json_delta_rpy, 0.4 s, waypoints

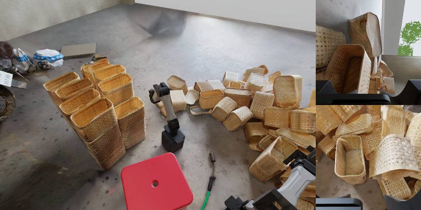R 331 -327 416, 73 1 -69, 2 -100 1, 74. L 223 745 194, 92 29 -25, 25 3 97, 48. Camera -490 -203 1273, 37 59 -72, 85 -53 0

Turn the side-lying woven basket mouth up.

{"right": {"position": {"x": 0.0, "y": 0.0, "z": -0.1}}, "left": {"position": {"x": 22.2, "y": 23.8, "z": -16.0}, "rotation": {"roll": 1.9, "pitch": -8.8, "yaw": -1.9}, "grip": 0.62}}
